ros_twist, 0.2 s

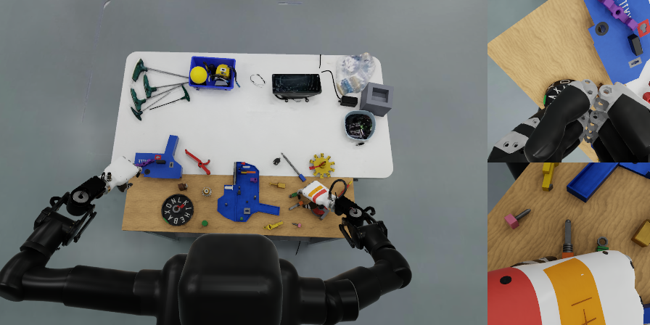R 317 -255 17, -30 51 -81, 86 51 0, 27, tips -40 127 184, -43 176 202, -46 125 145, -65 132 133, -87 137 128. L 339 372 188, -9 -18 -98, 87 -49 1, 26, tips 36 107 196, 39 168 208, 41 119 149, 61 124 139, 84 127 136. Camera 79 -25 1306, 29 1 -96, 4 -100 0

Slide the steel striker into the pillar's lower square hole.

right_twist: {linear: {x: -0.001, y: 0.008, z: -0.017}, angular: {x: 0.00, y: 0.00, z: 0.00}}
right_gripper: {position: 0.034}
right_thumb: {thumb_x: 0.000, thumb_y: 0.000, thumb_z: 0.000}
right_index: {index_x: 0.000, index_y: 0.000, index_z: 0.000}
right_middle: {middle_x: 0.000, middle_y: 0.000, middle_z: 0.000}
right_ring: {ring_x: 0.000, ring_y: 0.000, ring_z: 0.000}
right_little: {little_x: 0.000, little_y: 0.000, little_z: 0.000}
left_twist: {linear: {x: 0.000, y: 0.000, z: 0.000}, angular: {x: 0.00, y: 0.00, z: 0.00}}
left_gripper: {position: 0.024}
left_thumb: {thumb_x: 0.000, thumb_y: 0.000, thumb_z: 0.000}
left_index: {index_x: 0.000, index_y: 0.000, index_z: 0.000}
left_middle: {middle_x: 0.000, middle_y: 0.000, middle_z: 0.000}
left_ring: {ring_x: 0.000, ring_y: 0.000, ring_z: 0.000}
left_little: {little_x: 0.000, little_y: 0.000, little_z: 0.000}
